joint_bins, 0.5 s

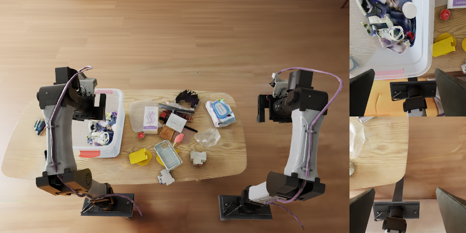R joints -12 86 110 -87 -5 -11, 278 -360 302, 45 0 -89, -1 -100 0, 87. L joints 10 86 109 -88 6 10, 274 345 298, 43 -3 -90, -3 -100 3, 87. Camera -129 11 961, 53 1 -85, 2 -100 0

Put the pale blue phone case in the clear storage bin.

128 128 128 128 128 128 255 91 110 88 152 102 80 77
